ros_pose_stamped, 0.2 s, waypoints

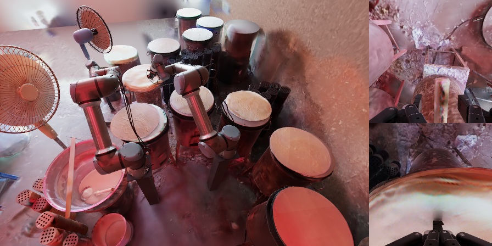R 803 126 876, 45 25 -86, -50 87 -1, 0. L 766 461 831, 11 -32 -94, 94 34 0, 56. Camera -548 115 1823, 62 -14 -77, -22 -98 0
right_pose: {position: {x: 0.8030, y: 0.1260, z: 0.8759}, orientation: {x: -0.248, y: 0.932, z: 0.064, w: 0.258}}
right_gripper: {position: 0.0000}
left_pose: {position: {x: 0.7658, y: 0.4614, z: 0.8313}, orientation: {x: 0.565, y: 0.807, z: -0.099, w: 0.138}}
left_gripper: {position: 0.0562}

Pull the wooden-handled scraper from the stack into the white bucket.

right_pose: {position: {x: 0.8010, y: 0.1245, z: 0.8689}, orientation: {x: -0.249, y: 0.933, z: 0.064, w: 0.251}}
left_pose: {position: {x: 0.7658, y: 0.4614, z: 0.8314}, orientation: {x: 0.566, y: 0.807, z: -0.100, w: 0.138}}
left_gripper: {position: 0.0151}
